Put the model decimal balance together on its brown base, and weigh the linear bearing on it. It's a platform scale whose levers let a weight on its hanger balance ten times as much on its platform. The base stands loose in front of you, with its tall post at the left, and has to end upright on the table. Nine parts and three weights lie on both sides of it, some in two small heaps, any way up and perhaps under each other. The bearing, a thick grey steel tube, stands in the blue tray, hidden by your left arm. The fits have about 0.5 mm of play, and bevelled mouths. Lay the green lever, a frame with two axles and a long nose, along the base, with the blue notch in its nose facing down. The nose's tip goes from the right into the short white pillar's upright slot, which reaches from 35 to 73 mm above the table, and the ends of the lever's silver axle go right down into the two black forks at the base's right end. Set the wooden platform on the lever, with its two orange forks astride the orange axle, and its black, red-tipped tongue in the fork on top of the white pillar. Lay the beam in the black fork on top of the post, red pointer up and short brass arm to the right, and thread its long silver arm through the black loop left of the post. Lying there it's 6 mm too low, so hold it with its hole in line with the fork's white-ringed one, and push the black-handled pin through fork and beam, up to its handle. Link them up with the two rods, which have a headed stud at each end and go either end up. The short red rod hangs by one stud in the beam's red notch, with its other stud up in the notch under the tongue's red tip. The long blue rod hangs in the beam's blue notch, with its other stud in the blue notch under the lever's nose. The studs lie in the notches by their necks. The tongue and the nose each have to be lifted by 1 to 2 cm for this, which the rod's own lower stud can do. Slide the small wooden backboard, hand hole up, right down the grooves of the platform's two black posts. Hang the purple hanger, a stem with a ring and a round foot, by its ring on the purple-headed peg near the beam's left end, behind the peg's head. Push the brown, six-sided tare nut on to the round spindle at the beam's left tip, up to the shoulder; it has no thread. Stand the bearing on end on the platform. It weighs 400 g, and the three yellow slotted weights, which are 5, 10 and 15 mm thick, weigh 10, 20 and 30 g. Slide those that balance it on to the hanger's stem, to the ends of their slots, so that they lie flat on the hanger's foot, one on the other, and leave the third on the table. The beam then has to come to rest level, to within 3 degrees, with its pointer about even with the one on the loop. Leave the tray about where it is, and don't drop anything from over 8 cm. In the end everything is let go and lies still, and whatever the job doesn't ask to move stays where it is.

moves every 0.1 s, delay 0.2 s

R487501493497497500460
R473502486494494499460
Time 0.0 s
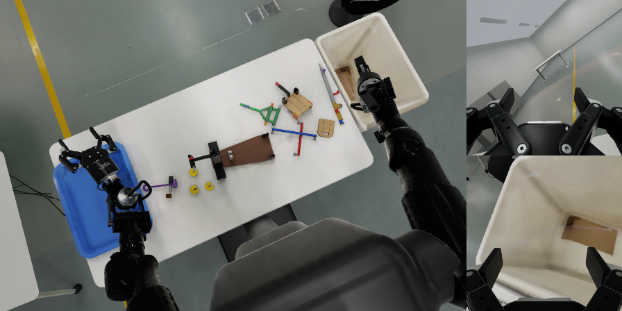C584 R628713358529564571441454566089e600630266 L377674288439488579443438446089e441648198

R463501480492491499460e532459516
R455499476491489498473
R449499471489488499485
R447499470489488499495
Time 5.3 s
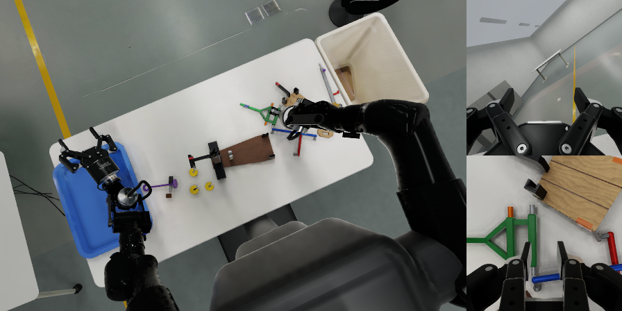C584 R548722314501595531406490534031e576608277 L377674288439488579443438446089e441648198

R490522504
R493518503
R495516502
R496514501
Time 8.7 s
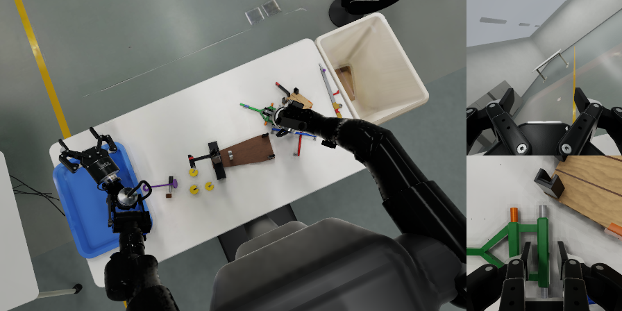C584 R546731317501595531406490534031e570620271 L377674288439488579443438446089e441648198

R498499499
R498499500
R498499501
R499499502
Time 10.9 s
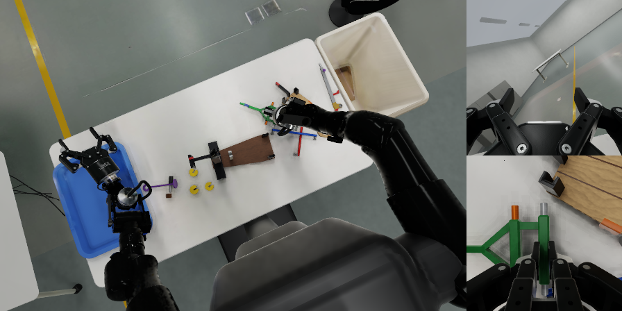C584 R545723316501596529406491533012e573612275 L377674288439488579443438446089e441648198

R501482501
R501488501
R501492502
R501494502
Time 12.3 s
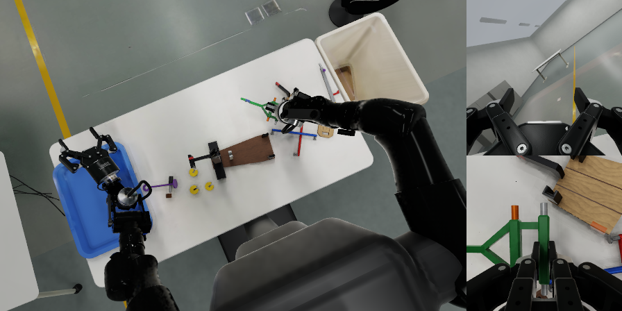C584 R546717317501595531407490534012e574605278 L377674288439488579443438446089e441648198

R499503497
R500502497
hold
hold
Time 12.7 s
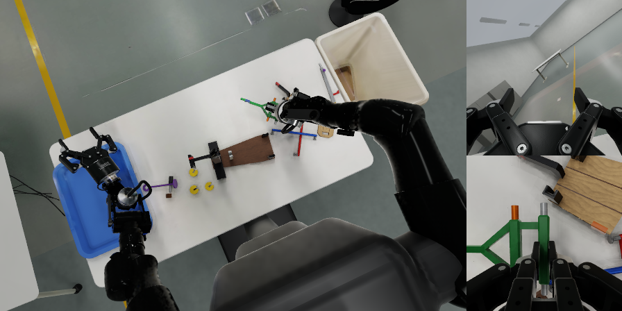C584 R545717316501595530406490534012e574605278 L377674288439488579443438446089e441648198

hold
hold
hold
hold
R501499502
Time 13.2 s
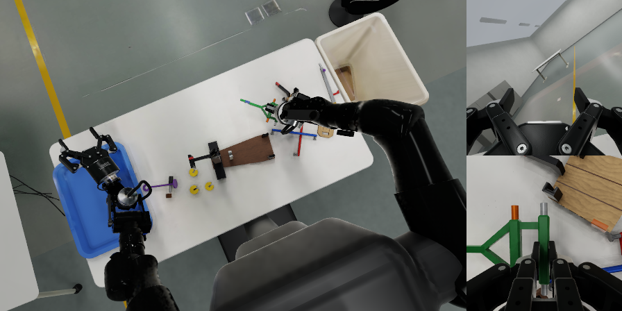C584 R545718316501596530406490534012e574605278 L377674288439488579443438446089e441648198

R501499503
R501498503
R498489491501493499490
R496479479502486499490
R494475467502479499490
R492474460502474499490
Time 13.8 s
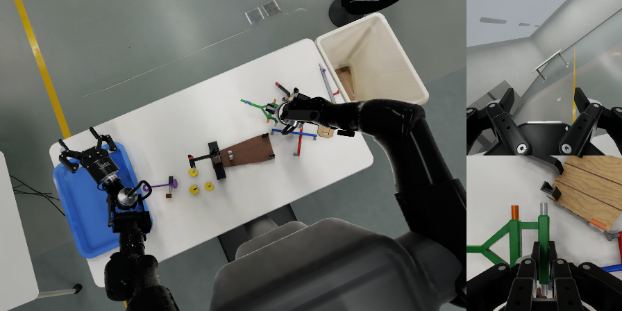C584 R545716314500595530405491530012e575603278 L377674288439488579443438446089e441648198

R491479454502472498490e496464502
R491484451502470498490e491469500
R491491448502469498490
R491498448502469498490
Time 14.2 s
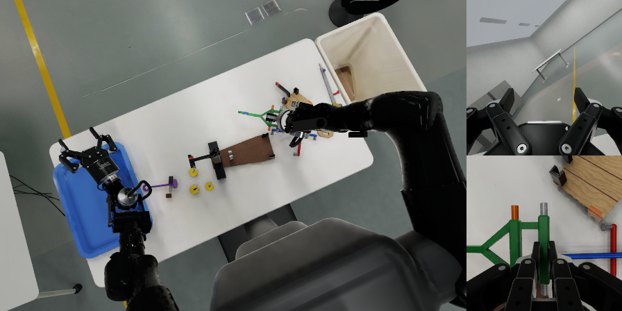C584 R544712306496595531401492513012e575597279 L377674288439488579443438446089e441648198

R492500457501475499490
R492506462501478499490
R493510468501481499490
R493512471500483499490
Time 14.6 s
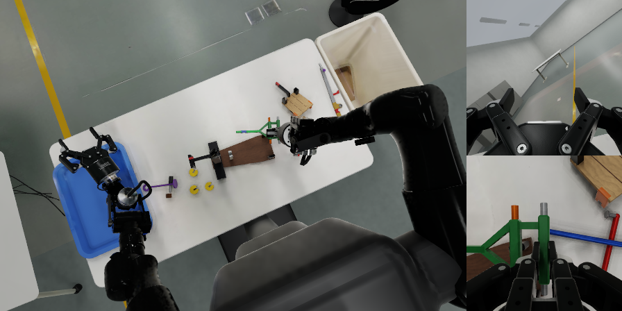C584 R543711295490595531401493490012e572593278 L377674288439488579443438446089e441648198

R493513475500485499490
R495513478500488499490e496513498
R495513482500491499490e499515499
R495513486500494500490
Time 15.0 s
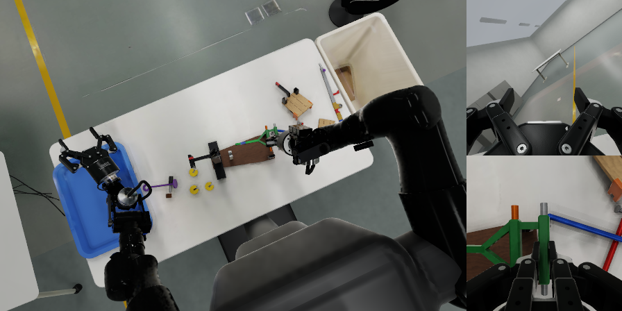C584 R541713291488594531402494479012e570595278 L377674288439488579443438446089e441648198

R494512489499496500490
R494511492
R494510494
R494510494
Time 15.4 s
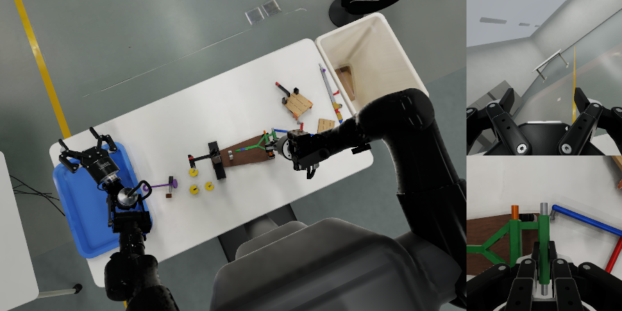C584 R540716289486594530403494475012e570597278 L377674288439488579443438446089e441648198

R495509494
R496507495
R497506496
R497504496
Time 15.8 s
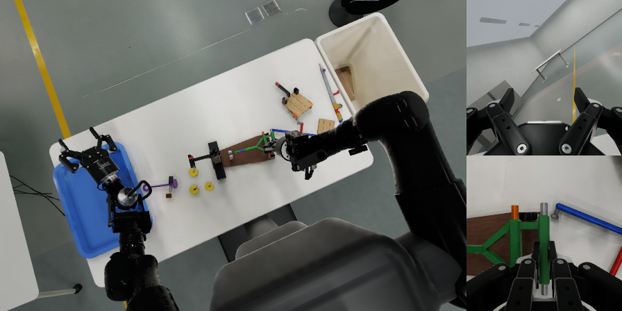C584 R540717288486594530403494475012e570599277 L377674288439488579443438446089e441648198

R498503496
R498503496
R499502497
R499501497
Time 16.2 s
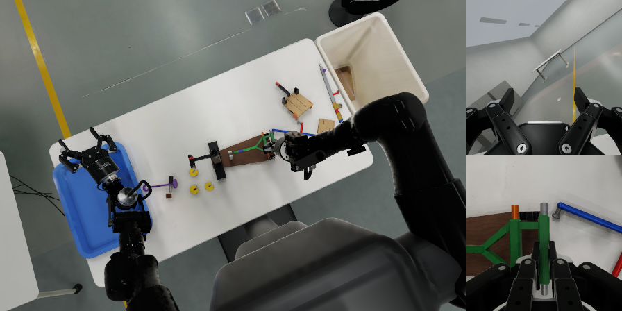C584 R539718288486594530403494474012e570600277 L377674288439488579443438446089e441648198

hold
hold
hold
hold
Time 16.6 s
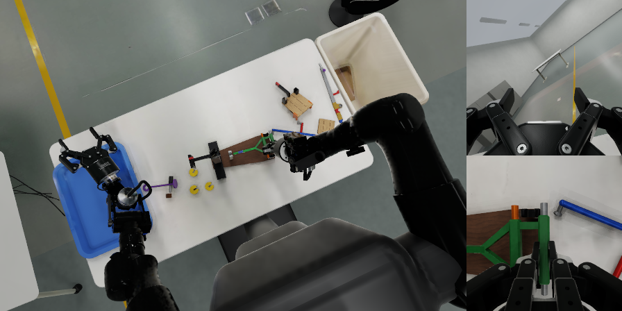C584 R539718287486595529404494474012e569600277 L377674288439488579443438446089e441648198

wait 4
R500500502
R500500502
R500500502
R498499501
R495498500
R492499499
R488499497
R488502497
R489505497
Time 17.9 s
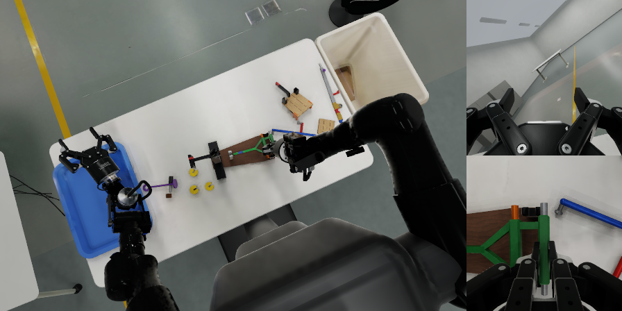C584 R538718286486595529404494474012e569600277 L377674288439488579443438446089e441648198

R492508498e500511498
R494510497e502513498
R494510497
R495509498
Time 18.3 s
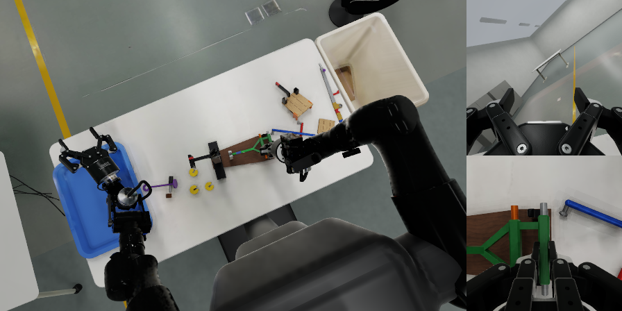C584 R537719286487595530403495475012e568602276 L377674288439488579443438446089e441648198

R498510499
R499510500
R500510501
R500508501
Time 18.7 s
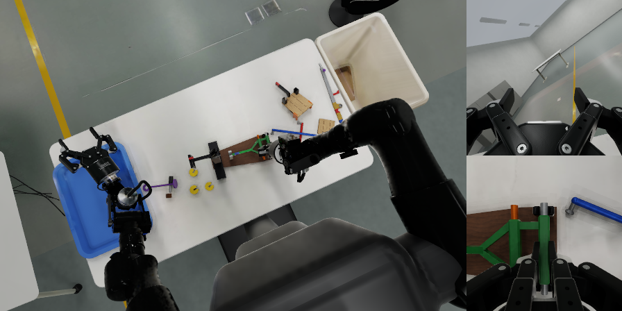C584 R535721286486595529404494474012e568604276 L377674288439488579443438446089e441648198

R501506501
R501504500
R501503500
R501503500
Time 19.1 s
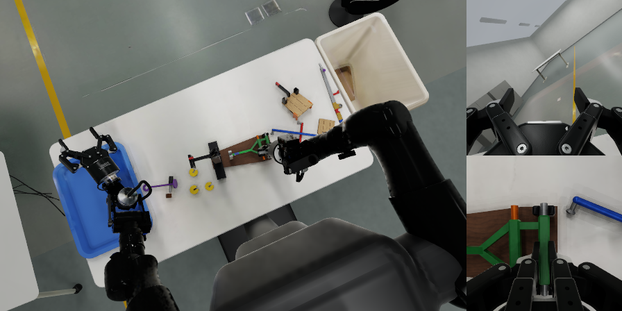C584 R535722286486595529404494474012e568605276 L377674288439488579443438446089e441648198

R501503500
R501502500
R501502500
R501502500
R501502500
R501502500
R501502500
R501502500
R501502500500499500514
R501502500500499500513
R501502500500500500510
R500502498
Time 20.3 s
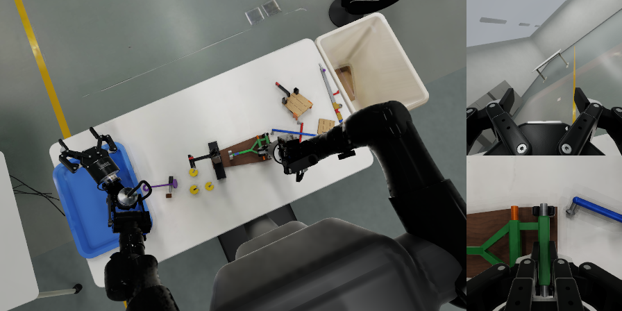C584 R535723287486594530404494474023e568605276 L377674288439488579443438446089e441648198

R500502498
R500502499
hold
R500493497
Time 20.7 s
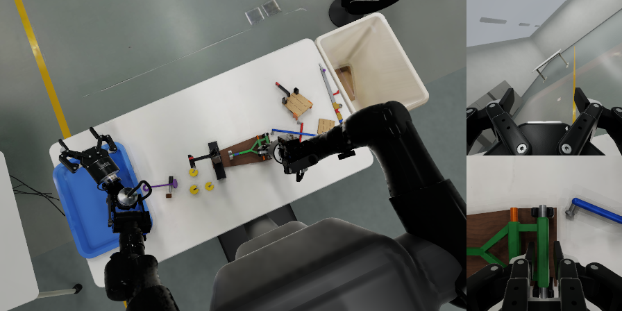C584 R535723286486594530404494474023e568606276 L377674288439488579443438446089e441648198

R501485496
R503470494
R504457496
R503461497
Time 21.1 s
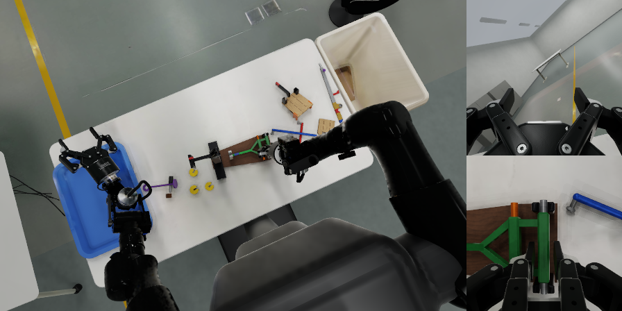C584 R536722285486595529404494474023e569604276 L377674288439488579443438446089e441648198

R502470498
R501479500
R501486501
R500491502
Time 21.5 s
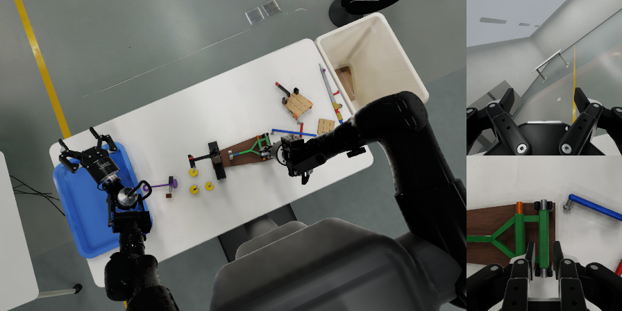C584 R536714284486595529404494474023e570598277 L377674288439488579443438446089e441648198

R500493503
R500495503
R500497502
hold
